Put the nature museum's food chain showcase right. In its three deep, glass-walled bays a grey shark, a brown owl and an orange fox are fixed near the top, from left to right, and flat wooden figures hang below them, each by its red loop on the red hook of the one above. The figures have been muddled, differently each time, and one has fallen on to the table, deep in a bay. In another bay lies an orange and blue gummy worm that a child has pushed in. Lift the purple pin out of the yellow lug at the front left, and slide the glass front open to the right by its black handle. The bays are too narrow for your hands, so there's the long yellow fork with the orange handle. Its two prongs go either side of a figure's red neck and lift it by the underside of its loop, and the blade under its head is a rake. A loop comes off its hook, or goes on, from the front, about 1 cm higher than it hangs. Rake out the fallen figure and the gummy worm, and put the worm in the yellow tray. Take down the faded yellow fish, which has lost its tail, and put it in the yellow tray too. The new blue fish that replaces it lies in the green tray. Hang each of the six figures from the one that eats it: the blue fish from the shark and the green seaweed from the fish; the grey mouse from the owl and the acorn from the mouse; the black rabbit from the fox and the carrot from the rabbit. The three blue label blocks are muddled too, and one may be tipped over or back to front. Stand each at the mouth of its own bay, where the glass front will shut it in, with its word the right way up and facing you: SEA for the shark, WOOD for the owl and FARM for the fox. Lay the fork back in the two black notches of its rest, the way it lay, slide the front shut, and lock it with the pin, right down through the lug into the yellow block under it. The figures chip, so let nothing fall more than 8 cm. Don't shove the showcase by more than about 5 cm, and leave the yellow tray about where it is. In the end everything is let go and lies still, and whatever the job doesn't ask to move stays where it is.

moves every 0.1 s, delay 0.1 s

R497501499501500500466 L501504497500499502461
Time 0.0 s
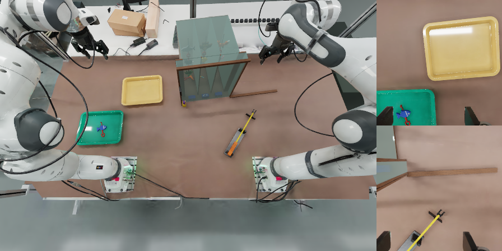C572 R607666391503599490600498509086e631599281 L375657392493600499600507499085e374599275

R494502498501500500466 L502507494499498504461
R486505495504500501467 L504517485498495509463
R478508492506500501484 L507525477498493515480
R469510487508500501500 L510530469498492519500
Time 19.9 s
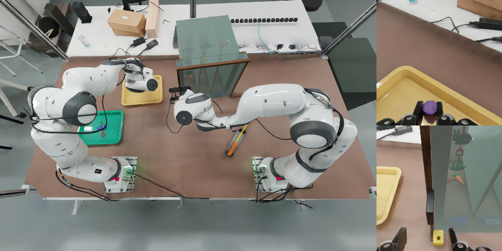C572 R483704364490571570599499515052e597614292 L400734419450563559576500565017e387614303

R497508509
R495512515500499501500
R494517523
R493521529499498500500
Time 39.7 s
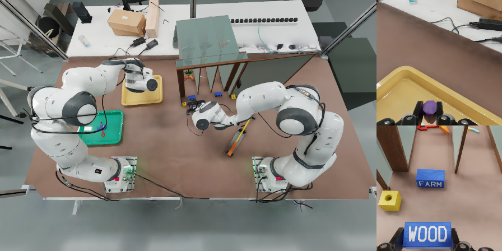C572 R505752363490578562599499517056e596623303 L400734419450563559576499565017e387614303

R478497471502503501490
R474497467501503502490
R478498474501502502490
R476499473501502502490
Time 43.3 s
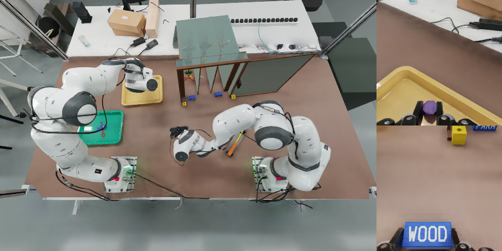C572 R478762325491577563599500515056e576636294 L400734419450563559576499565017e387614303

R501498499
R501498499
R502498499
R502498499
R502498499
R502498500
R502498500
R502499500
R502499500
R502499500
R502499500
R502499500
R502499500
R502499500
R502499500500500499524
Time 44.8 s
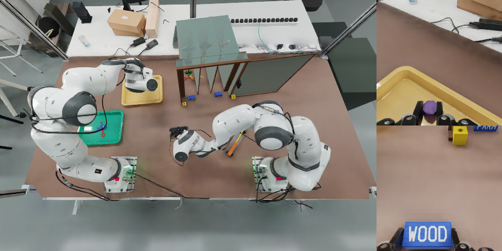C572 R478762324490577564599500515056e575636294 L400734419450563559576499565017e387614303

R502499500500500499524
R502499500500500500524
R502499500500500500516
hold
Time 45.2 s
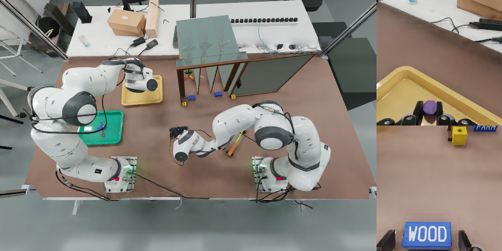C572 R478762324491577564599500515078e575636294 L400734419450563559576499565017e387614303

hold
hold
hold
hold
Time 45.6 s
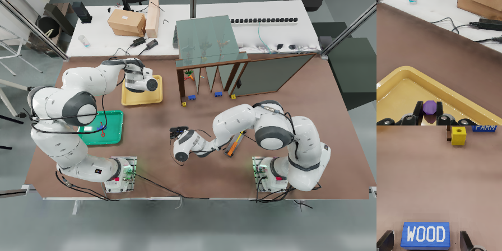C572 R478762324491577564599500515080e576636294 L400734419450563559576499565017e387614303

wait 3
R499497499
R499493497
R500482494
R501472490
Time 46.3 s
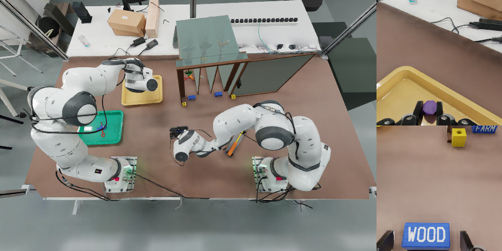C572 R478761324490576564599500515080e576635293 L400734419450563559576499565017e387614303

R505462490
R509457492
R516466508499501497500
R520478525498501496500
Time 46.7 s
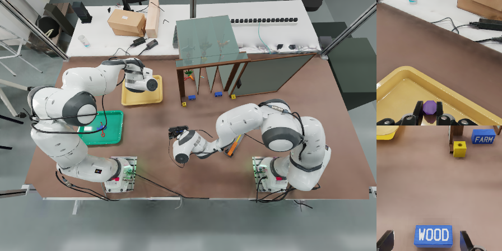C572 R477750322488575565599503515080e579629292 L400734419450563559576499565017e387614303

R522490532498501496500
R521499537496501497500
R518503538496500497500
R516502540497499498500
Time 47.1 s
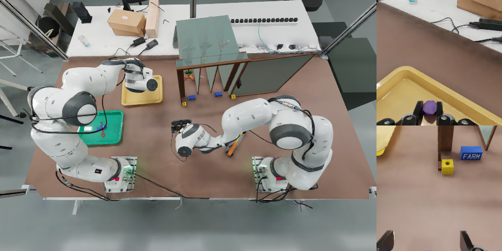C572 R483746333490575566599501513080e584625293 L400734419450563559576499565017e387614303

R510501529498498498500
R509499530498498499500
R509498532
R511497539
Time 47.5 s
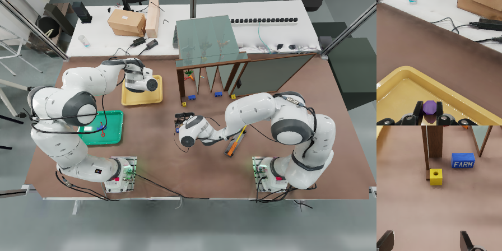C572 R488746344492576564599501512080e588624297 L400734419450563559576499565017e387614303

R508497532500497499500
R508497534500497499500
R508497536500497499500
R509497541500497499500
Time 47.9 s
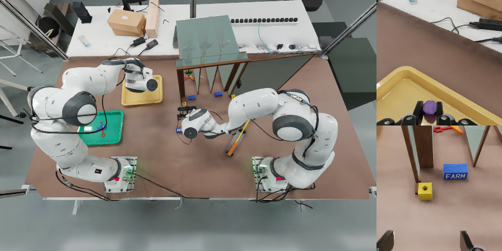C572 R492746354492576564599500512080e590624299 L400734419450563559576499565017e387614303

R505497533500497499500
R504497536500497500500
R503496539500497500500
R504496546500497500500
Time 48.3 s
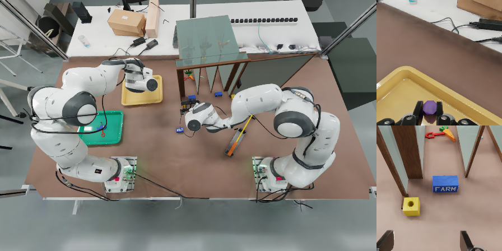C572 R497746364493577564599500511080e593624302 L400734419450563559576499565017e387614303

R500496538501497500500
R500498540501496500500
R500500541500496500500
R501501544500497500500
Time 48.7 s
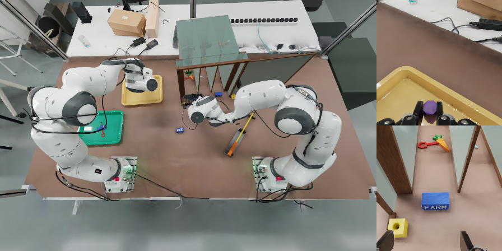C572 R502745374493577564599500512080e596624305 L400734419450563559576499565017e387614303

R498502538
R494510534
R490517529500497500500
R488522526500496500500
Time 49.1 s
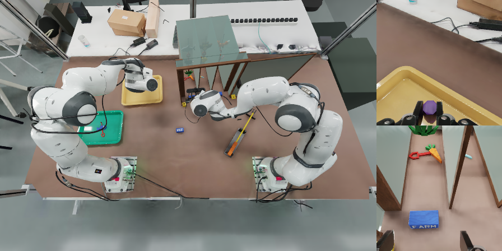C572 R506743384493576564599500511080e598625307 L400734419450563559576499565017e387614303

R486521522499496500500
R486521519499497500500
R485520517500497500500
R484518516500497500500
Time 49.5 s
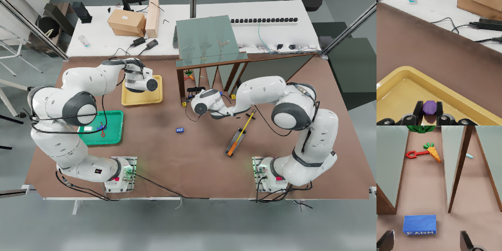C572 R506748387493577564599499512080e597628309 L400734419450563559576499565017e387614303

R485518515500497500500
R485518514
R485517514500497501500
R485517514
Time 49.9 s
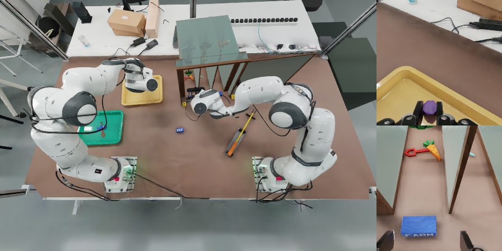C572 R506750389493577564599499512080e596630311 L400734419450563559576499565017e387614303

R485515513
R486513512
R486510511
R486509510
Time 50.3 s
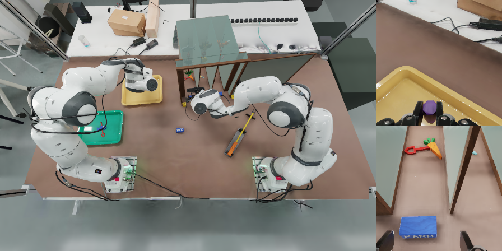C572 R506753390492577563599500513080e596632312 L400734419450563559576499565017e387614303

R486508510
R486508510
R488507509
R490504508
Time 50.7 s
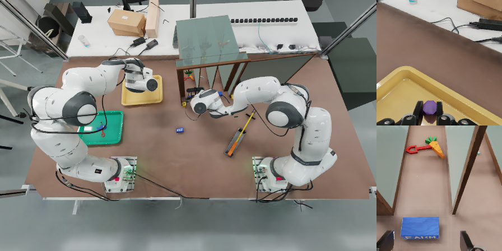C572 R504754390491577563599500513080e595633313 L400734419450563559576499565017e387614303

R493500506
R496497504
R499496502
R501496500
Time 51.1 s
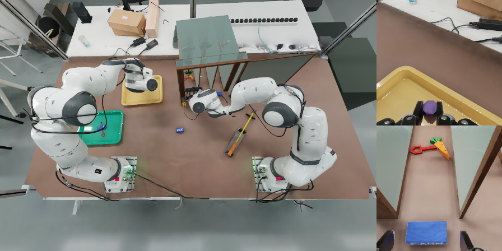C572 R502755392490577564599500514080e593636314 L400734419450563559576499565017e387614303

R502498498
R503498498
R503498498
R503498498
R503498498
R503498498
R503498498
R503499498
R503498498
R503499498
R503499498
R503499498
R502499499
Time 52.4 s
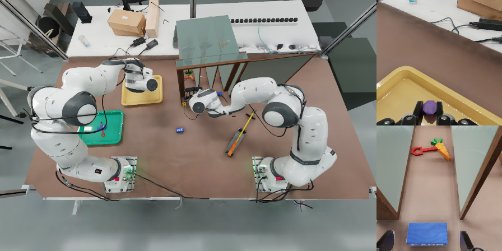C572 R502755392490577564599500515080e593636313 L400734419450563559576499565017e387614303

hold
hold
hold
hold
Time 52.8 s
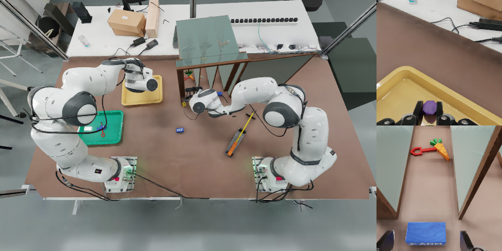C572 R502755392491576564599500515080e594635313 L400734419450563559576499565017e387614303

hold
R500502500
R499503501
R499507502
R498512503499501500500
R497516503
R495518503
R493520504
R491520505499502501500
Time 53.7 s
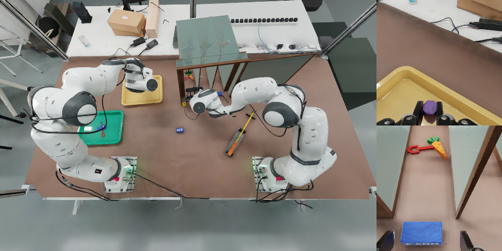C572 R503756392491577563599499514080e594636314 L400734419450563559576499565017e387614303

R490519506
R488518508
R487517509
R487514508
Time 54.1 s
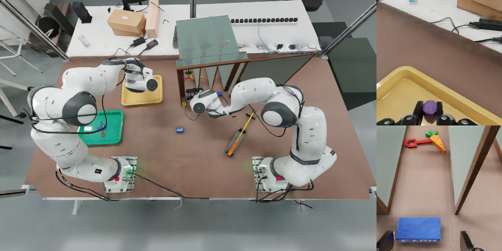C572 R504760392492578563599499514080e593638314 L400734419450563559576499565017e387614303

R487512507
R489512506
R489510506
R489509507
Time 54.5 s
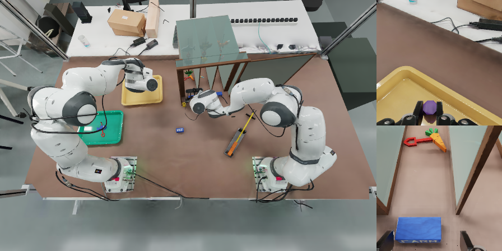C572 R504761392492578562599499514080e593639315 L400734419450563559576499565017e387614303

R489507507
R491505506
R495501505
R498498504
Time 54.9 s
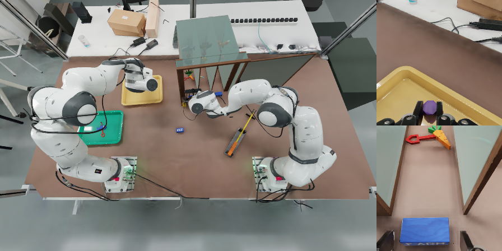C572 R501764394492578562599500513080e591642316 L400734419450563559576499565017e387614303

R501496502
R502496501
R503497499
R503498499
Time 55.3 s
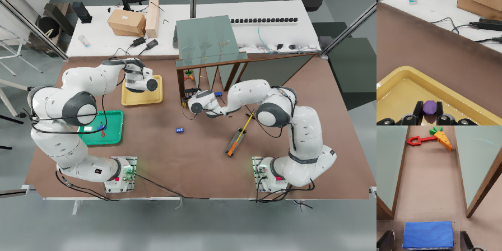C572 R500763394491577563599501513080e591643316 L400734419450563559576499565017e387614303

R503498499
R503498499
R502498498
R502498498
R502498498
R502498498
R502498498
R502498498
R502498498
R502498498
R502499498
R501499499
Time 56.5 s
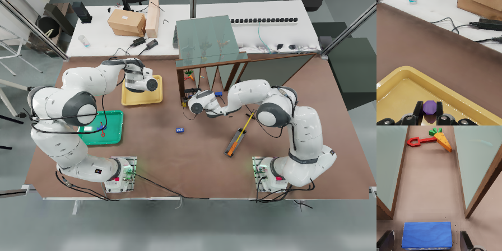C572 R501763394492577563599500513080e591642316 L400734419450563559576499565017e387614303

hold
hold
R500501500499500500460
R500501500499500500460
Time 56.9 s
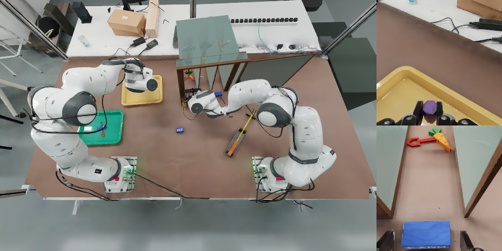C572 R501762394492577563599500513079e591642315 L400734419450563559576499565017e387614303

R500501500499500500460
R500501500499500500460
R500501500499500500460
R500501500499500500460
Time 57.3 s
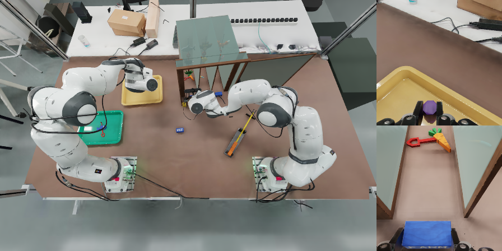C572 R501762394492577563599500513056e591642315 L400734419450563559576499565017e387614303

R500501500499500500460
hold
hold
R499501499
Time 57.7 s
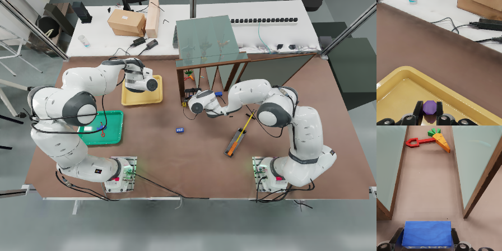C572 R501762394492577563599500512056e591642316 L400734419450563559576499565017e387614303

R499501499
R499496499
R500491499
R502478499500499499490
R505466499501498499490
R520465496
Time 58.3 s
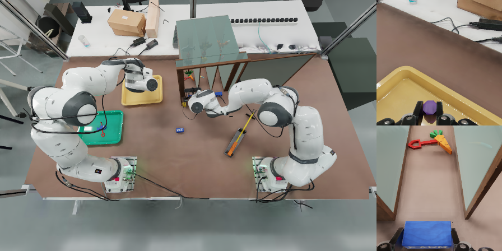C572 R500760394491577563599501513056e592640315 L400734419450563559576499565017e387614303

R535470492
R535480490
R541489488
R544494487
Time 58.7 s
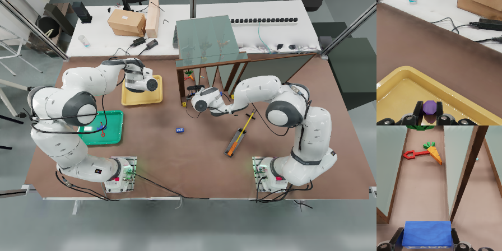C572 R507752393492577563599499514056e597632313 L400734419450563559576499565017e387614303

R548496487
R536495491
R537493492
R538492492502499502490
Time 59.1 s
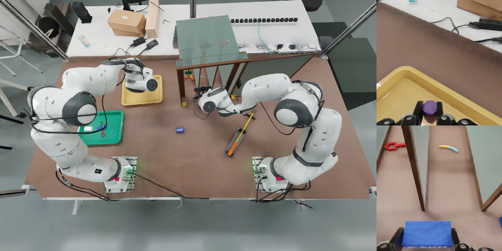C572 R519753390493578562599498514056e602626311 L400734419450563559576499565017e387614303

R543492490502499502490
R534493493502500502490
R536492492
R537491492502500502490
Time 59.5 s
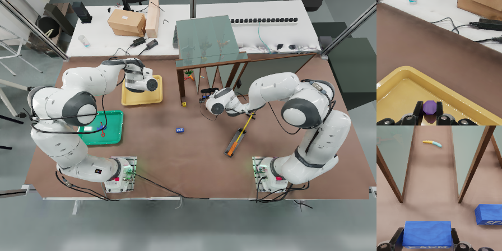C572 R531753388492578562599498514056e606621309 L400734419450563559576499565017e387614303

R542491491502500503490
R533491494502500502490
R536491493
R537491493
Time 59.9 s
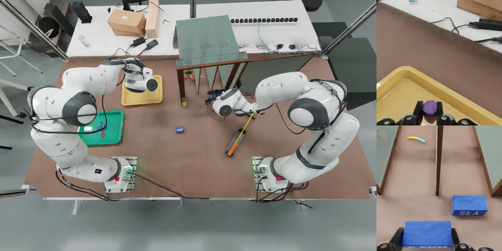C572 R543753385493578563599498514056e611617306 L400734419450563559576499565017e387614303

R542491491501500503490
R533491493
R533494494
R529496495
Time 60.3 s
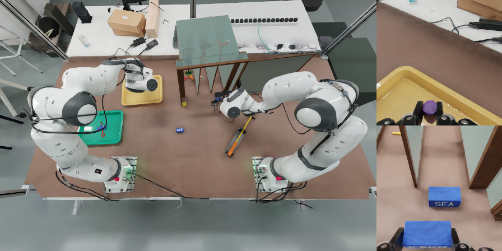C572 R554754382493578562599498514056e614614304 L400734419450563559576499565017e387614303

R527499495
R519505497
R511507499
R504508501
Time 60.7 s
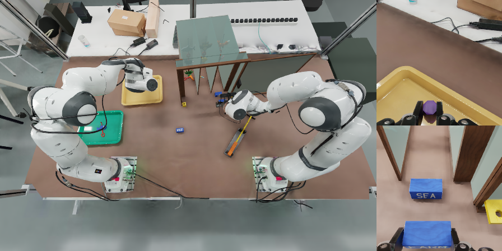C572 R560756380492578563599498514056e616613303 L400734419450563559576499565017e387614303

R500509503
R498511505
R498510506
R497512507
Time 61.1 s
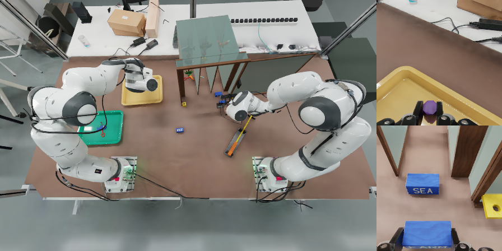C572 R562758379492578562599499515056e617613304 L400734419450563559576499565017e387614303

R497512507
R496513508
R495512508
R494509509
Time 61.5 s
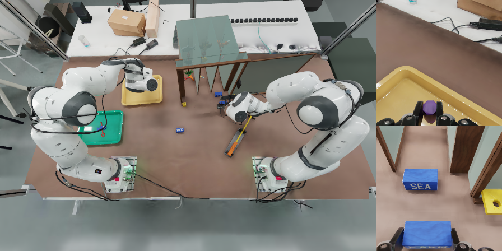C572 R563760379492578562599498514056e616614305 L400734419450563559576499565017e387614303

R493506509
R492504510502499502490
R492503510502499502490
R492503510502500502490
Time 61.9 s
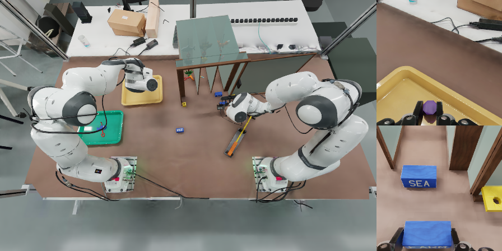C572 R563761379492578562599498515056e616615306 L400734419450563559576499565017e387614303

R493504509
R494504506
R495503503
R497502501
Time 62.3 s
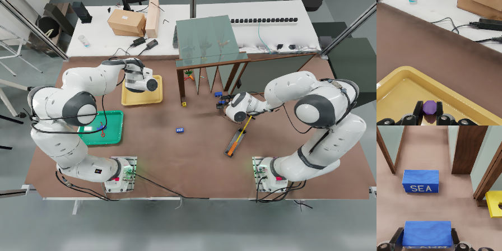C572 R561762381491577563599499514056e616616307 L400734419450563559576499565017e387614303

hold
R501498500
R502498500
R503498500
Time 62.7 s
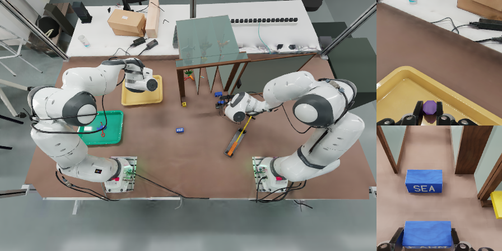C572 R560762381491577563599500514056e615616307 L400734419450563559576499565017e387614303

R503498500
R503498500
R502498500
R502498499
R501498499
R501498499
R501498499
R501498499
R501498499
R501498499
R501498499
R501498499
R501498499500500500524
R501498499500500500524
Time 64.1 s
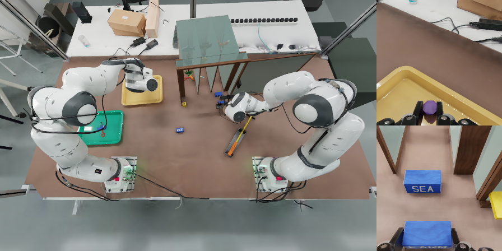C572 R561762381491577564599500514056e615616307 L400734419450563559576499565017e387614303

R501499498500499500524
R501499498500499500516
R501500498
R501500498
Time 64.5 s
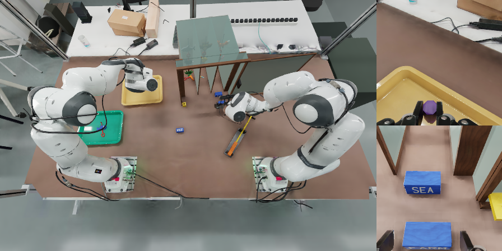C572 R561762381491576564599499515080e615616307 L400734419450563559576499565017e387614303

hold
hold
hold
hold
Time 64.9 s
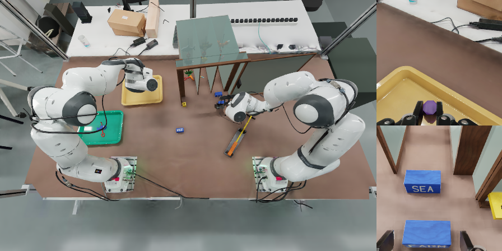C572 R561762381491577564599499515080e615616307 L400734419450563559576499565017e387614303

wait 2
R500496499
R501492498
R501479494
R503468490
R501459483500502500472
R500455478501503499472
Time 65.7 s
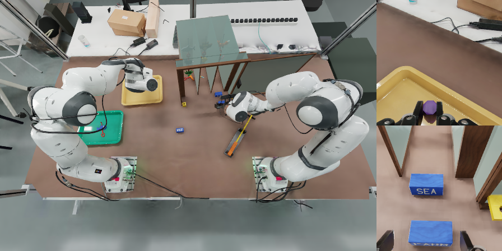C572 R560757380489576563599501516079e616613303 L400734419450563559576499565017e387614303

R499464480501503498474
R491474473502504497491
R484483467502505497500
R479488462503507496500
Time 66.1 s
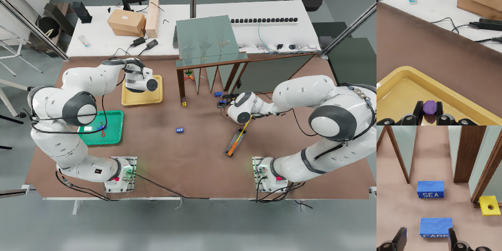C572 R559746373490576565599502513052e618606293 L400734419450563559576499565017e387614303

R483492470503505496500
R483491470504506495500 L503500499
R484490469504507496500 L505500498
R482489465504508496500 L507500497500501500490
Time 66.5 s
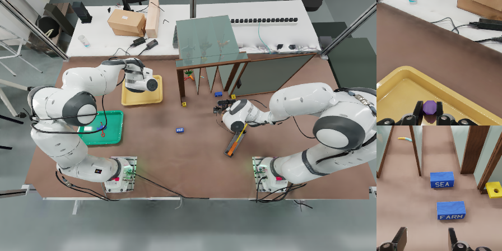C572 R552744363494574567600501508052e616604287 L400734419450563559576499565017e387614303

R485490470503506496500 L506500497
R485489468503507496500 L509500493500502501490
R487489466503509496500 L513501490500503501490
R485488461504510496500 L516501486500504501490
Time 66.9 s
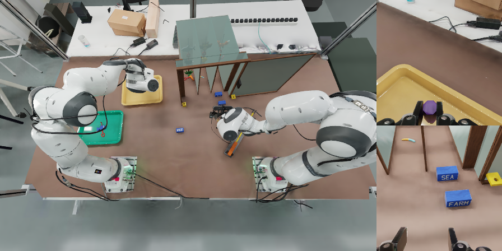C572 R546741352500571571600500500052e613603282 L403734419451563560577499563017e388614303

R487490466503507496500 L513501487500504501490
R488490463503508496500 L516500482501505501490
R491490462503510497500 L519499479501506501490
R490490457504511497500 L524498475502507500490
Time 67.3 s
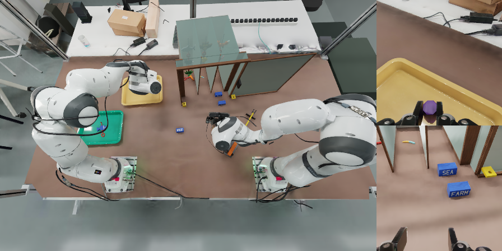C572 R542739343505568573600498495052e611602278 L409736416453564561580500561017e390614302

R491491464503509498500 L519495478503506500490
R493492461503510498500 L522492476504507500490
R497492459503512498500 L525491473504507500490
R500492454503513497500 L530490469504508500490
